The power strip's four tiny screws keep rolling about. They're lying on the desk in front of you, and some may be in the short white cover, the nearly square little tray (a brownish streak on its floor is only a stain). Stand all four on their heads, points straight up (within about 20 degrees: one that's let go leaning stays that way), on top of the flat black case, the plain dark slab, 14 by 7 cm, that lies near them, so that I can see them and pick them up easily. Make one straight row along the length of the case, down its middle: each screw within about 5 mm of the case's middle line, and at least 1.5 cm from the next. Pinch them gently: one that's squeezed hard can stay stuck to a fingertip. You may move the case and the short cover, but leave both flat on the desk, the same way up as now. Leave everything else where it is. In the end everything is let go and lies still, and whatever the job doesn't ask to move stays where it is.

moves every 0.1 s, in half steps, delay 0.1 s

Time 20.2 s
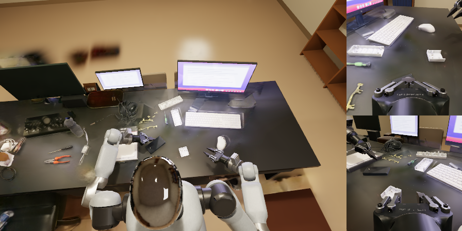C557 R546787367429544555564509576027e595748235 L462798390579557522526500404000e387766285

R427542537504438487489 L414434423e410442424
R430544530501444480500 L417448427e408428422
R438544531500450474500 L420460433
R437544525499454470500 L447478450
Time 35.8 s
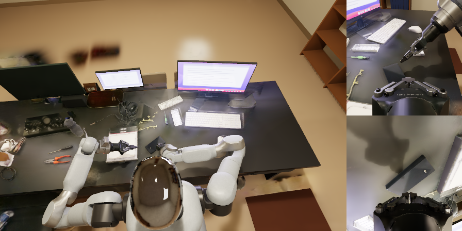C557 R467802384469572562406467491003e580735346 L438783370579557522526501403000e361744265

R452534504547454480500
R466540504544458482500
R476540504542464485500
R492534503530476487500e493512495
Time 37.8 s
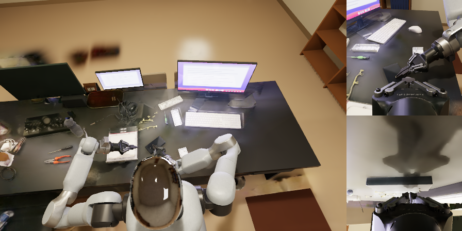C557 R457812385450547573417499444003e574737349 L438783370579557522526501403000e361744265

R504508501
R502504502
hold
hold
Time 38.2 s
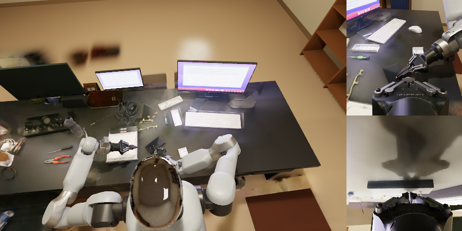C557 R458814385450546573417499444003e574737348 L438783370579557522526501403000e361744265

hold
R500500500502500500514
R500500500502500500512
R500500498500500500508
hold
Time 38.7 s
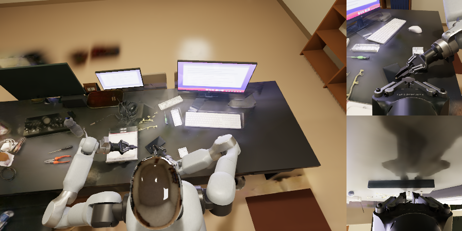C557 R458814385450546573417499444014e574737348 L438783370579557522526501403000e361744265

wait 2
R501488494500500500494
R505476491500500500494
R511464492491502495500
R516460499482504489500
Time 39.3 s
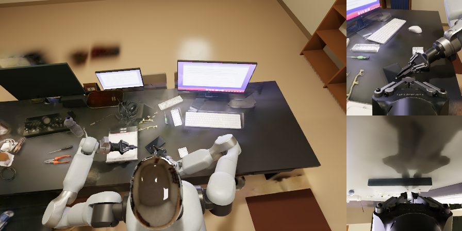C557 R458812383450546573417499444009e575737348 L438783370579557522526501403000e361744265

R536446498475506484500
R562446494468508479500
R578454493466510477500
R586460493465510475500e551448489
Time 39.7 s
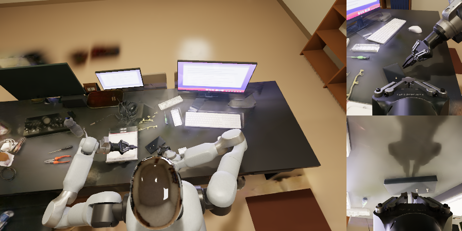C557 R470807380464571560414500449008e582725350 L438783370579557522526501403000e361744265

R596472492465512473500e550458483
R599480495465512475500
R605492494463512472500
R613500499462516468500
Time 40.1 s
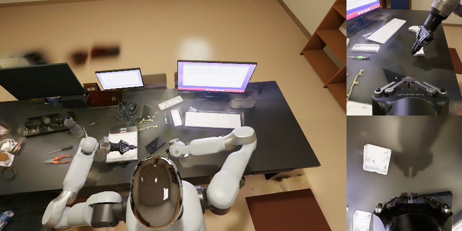C557 R491804375485592537411504455008e590715349 L438783370579557522526501403000e361744265

R600514505464516470500
R589526509466514469500
R557528511476512476500
R525526514485508482500e455466534
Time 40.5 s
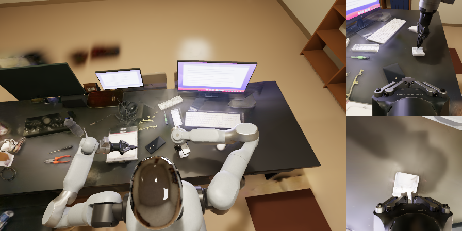C557 R510809373509599510408512462008e590709350 L438783370579557522526501403000e361744265

R508514509492504491500e468468526
R507500517
R501498508
R501498504
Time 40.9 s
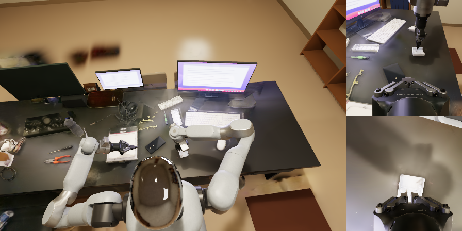C557 R512811373515599504408516463008e585706354 L438783370579557522526501403000e361744265

R501498506
R499498506
R499498504
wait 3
R507508503
R511518504
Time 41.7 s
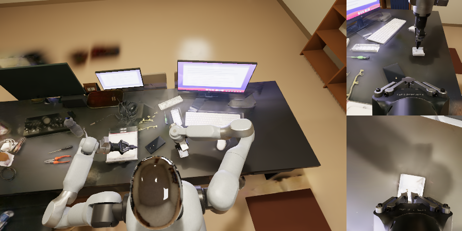C557 R512811374515599505408516464008e585705354 L438783370579557522526501403000e361744265

R512524500e495484505
R510526496e489478508
R507516503
R502514502
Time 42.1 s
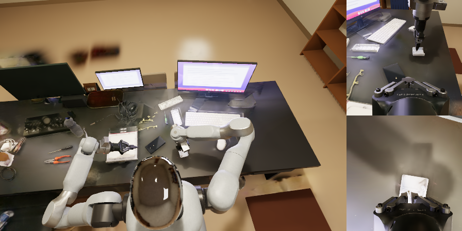C557 R514815374515599505408516464008e584703355 L438783370579557522526501403000e361744265

R500510500
R502510498e491484506
R502508498e489480508
R502504502
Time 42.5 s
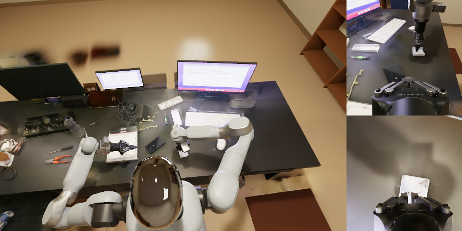C557 R514817375515599505408516464008e583703355 L438783370579557522526501403000e361744265

hold
hold
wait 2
R500498498
R500494498
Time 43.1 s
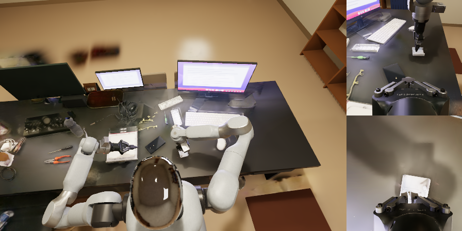C557 R514818375515599505408516464007e583701356 L438783370579557522526501403000e361744265

R500496498
R501498496
R501500496e496486503
R501500496e494484503
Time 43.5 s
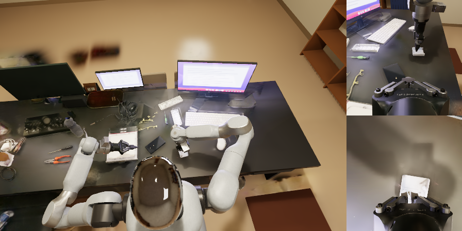C557 R514817375515599505408516464007e582701356 L438783370579557522526501403000e361744265

R500500498
R500502498
hold
hold
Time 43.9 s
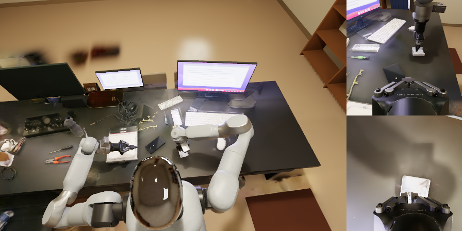C557 R515818375515599505408516464007e582699356 L438783370579557522526501403000e361744265

hold
hold
hold
R500502498
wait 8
R500500498500500500495
R500500498500500500495
hold
hold
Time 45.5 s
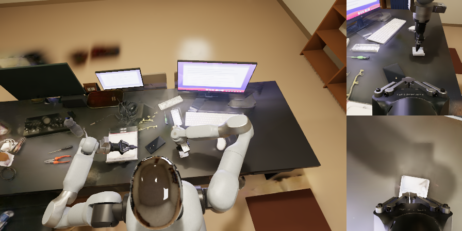C557 R514818374515599505408516464003e582700356 L438783370579557522526501403000e361744265

hold
hold
R500500502500500500509
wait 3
R500494500
R498488500
R498474500
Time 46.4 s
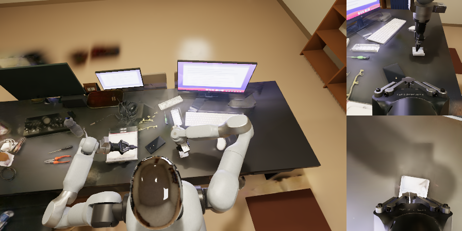C557 R514818374515599504408516464003e582699356 L438783370579557522526501403000e361744265

R496462503
R499468504501512504500
R503480506497524509500
R511486506496540511500
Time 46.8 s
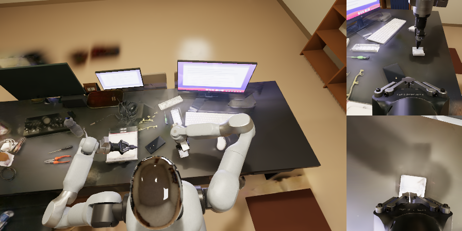C557 R514812373514599503406514469003e584697355 L438783370579557522526501403000e361744265

R515484514494552515500
R521488517496556513500
R525492518496558511500
R527496514496556511500
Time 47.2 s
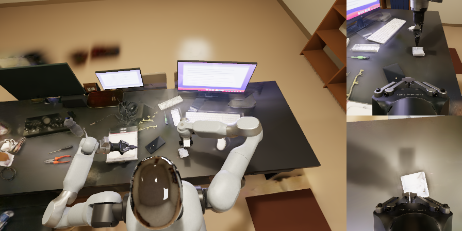C557 R517810375504600495400504505003e592697351 L438783370579557522526501403000e361744265

R529496517497558509500
R527500514497558507500
R527502514499558506500e539524465
R527506514499558504500e535528466
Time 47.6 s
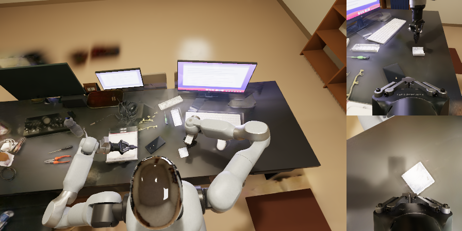C557 R522810378495600493411499545003e599699345 L438783370579557522526501403000e361744265

R526510510498558502500
R524514510498558500500
R524516510498558498500
R520522509497552496500
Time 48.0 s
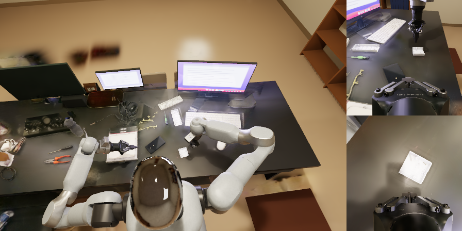C557 R527812380492600495438499579003e604704340 L438783370579557522526501403000e361744265

R515526508497546496500
R509526505497534496500e499530494
R505520503497522496500e497528496
R500510502500510500500
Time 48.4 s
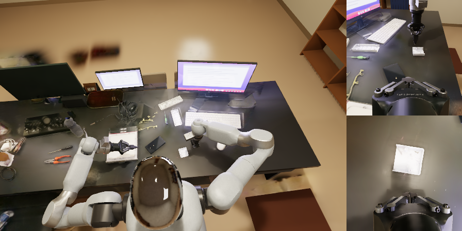C557 R530817381493600495464502593003e605708338 L438783370579557522526501403000e361744265

hold
hold
hold
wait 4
R500500500500500500514
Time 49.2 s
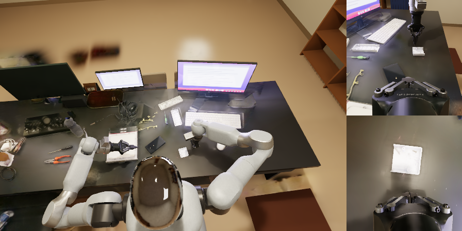C557 R530818382493600495467502594003e605709338 L438783370579557522526501403000e361744265

R500500500500500500512
R500500500500500500508
hold
hold
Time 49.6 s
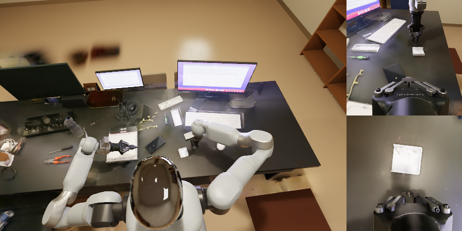C557 R530818382493600495467502594015e605710338 L438783370579557522526501403000e361744265

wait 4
R500498500495498507500
R500496500491496516500
R507496505484496525500
R509496507481494532500
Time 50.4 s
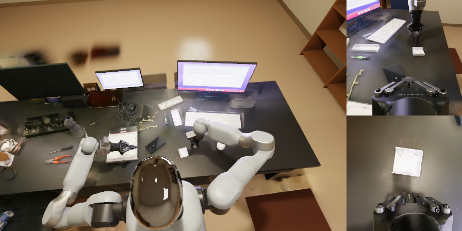C557 R528817381484598490463504593015e606710336 L438783370579557522526501403000e361744265

R516498511481494534500
R516500509482494536500
R514502510482494536500
R514504510482494536500
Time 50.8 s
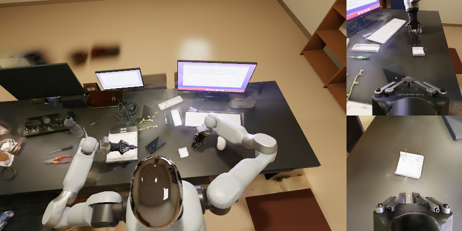C557 R529816381460588474454505589015e608713333 L438783370579557522526501403000e361744265

R512506510485496533500
R510508510487498529500
R507508507491498520500
R503508508494498511500
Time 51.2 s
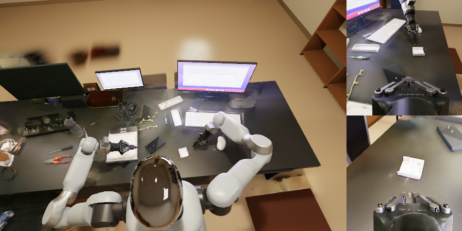C557 R531816381442573463449503586015e606718334 L438783370579557522526501403000e361744265

R501502504497500507500
R499502504
hold
hold
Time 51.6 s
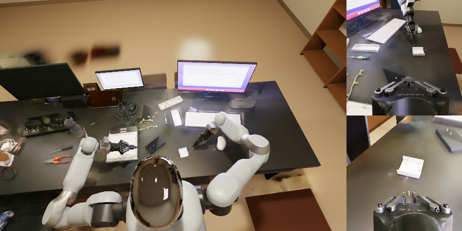C557 R531817382440570462449503586015e604720336 L438783370579557522526501403000e361744265

hold
R498502498500490500500
R493506497500482500500
R490506500500482500500
R494504501500486498500
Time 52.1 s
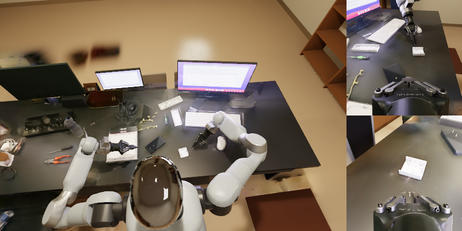C557 R530817381443570457442503582015e601721338 L438783370579557522526501403000e361744265

R499506504500494498500
R499506504e490488514
R502506500e495486509
R504504499
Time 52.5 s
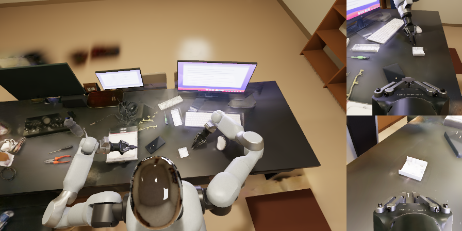C557 R529818381444570455439503579015e599721340 L438783370579557522526501403000e361744265

R502504500
R502504500
R502504500
R502504500
R502504500
R502504500
R504502497500500498495
R506502497500500498495
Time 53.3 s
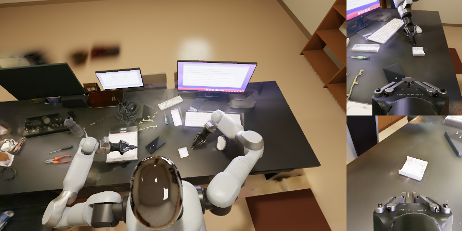C557 R529818381444570455439503579014e598720341 L438783370579557522526501403000e361744265

R505502495500500500495
R504502497500500500495
R502502498500498500495
hold
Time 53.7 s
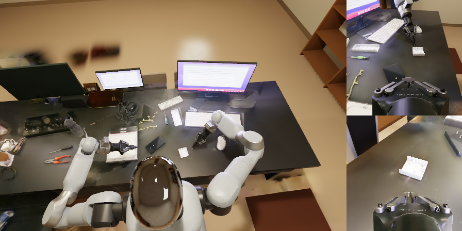C557 R530818381444570455439503579005e599720340 L438783370579557522526501403000e361744265

hold
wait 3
R496484499513496504496
R490466500526492510500
R468450501543484517500
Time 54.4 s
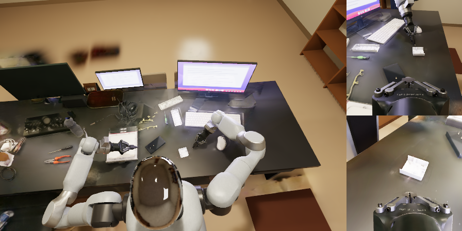C557 R529817381445572458437497578003e601719339 L438783370579557522526501403000e361744265

R446446507556480521500
R427448500558476519500
R423458499557476515509
R415466500557476513500e522516462
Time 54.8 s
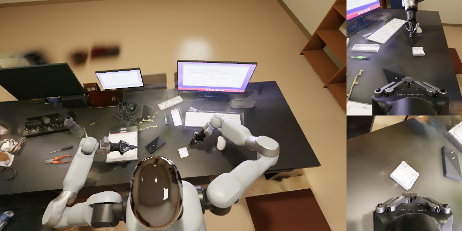C557 R520809384441578481430461559003e611714329 L438783370579557522526501403000e361744265

R418474498554478509500e515524469
R415478498554478505500
R413482501555478503500
R409484499555476499500
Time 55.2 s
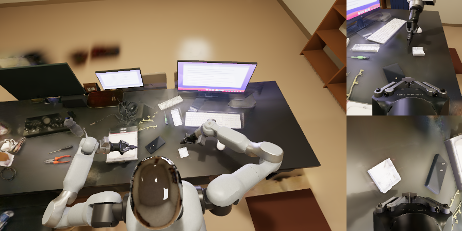C557 R504805386440580506424441526003e613717325 L438783370579557522526501403000e361744265

R406490496554476495500
R404492496556476493500
R406500494555478491500e465550520
R408504493555478487500e454556526
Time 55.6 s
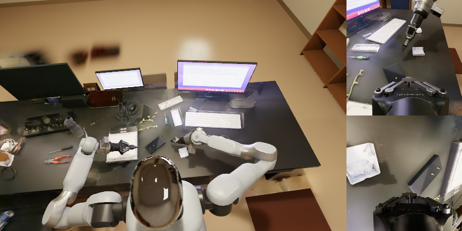C557 R488804389442576530419443487003e609723328 L438783370579557522526501403000e361744265

R410506493554480483500
R416510496553480479500
R420518493553482475500
R439526496548486474500
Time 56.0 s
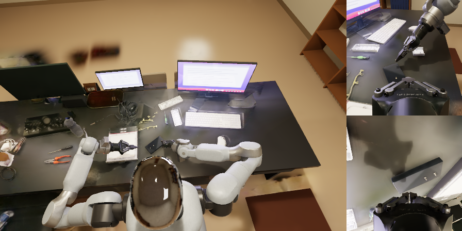C557 R471806390448566554416469456003e597733335 L438783370579557522526501403000e361744265

R450530494542488475500
R475526496529492481500e455534510
R487522494516494487500e474526500
R500514502507500493500
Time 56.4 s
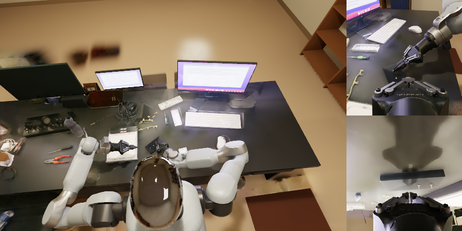C557 R463811389453557567417497444003e585740340 L438783370579557522526501403000e361744265

R500504500
R500500500
hold
hold
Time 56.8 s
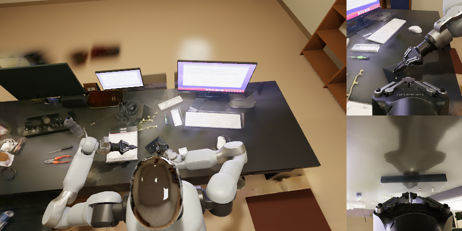C557 R463812389454557568417499444003e584742340 L438783370579557522526501403000e361744265

R500504502
R502510502
R504512501
R504510501
R502504502
hold
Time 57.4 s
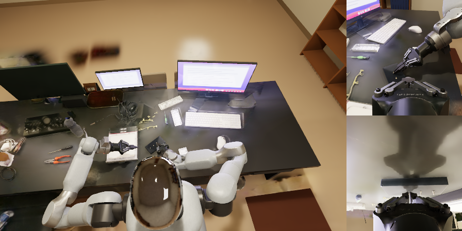C557 R463814389454557568417499444003e584742340 L438783370579557522526501403000e361744265

hold
hold
R502500502500500500514
R500500500500500500512
R502500502500500500508
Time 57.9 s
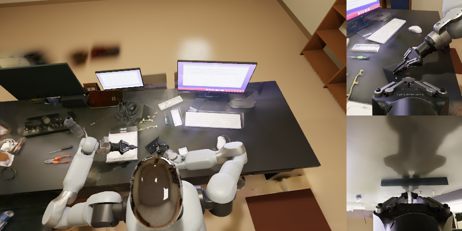C557 R463814389454557568417499444010e584742340 L438783370579557522526501403000e361744265

hold
hold
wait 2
R504488497500500500494
R505476493500500500494
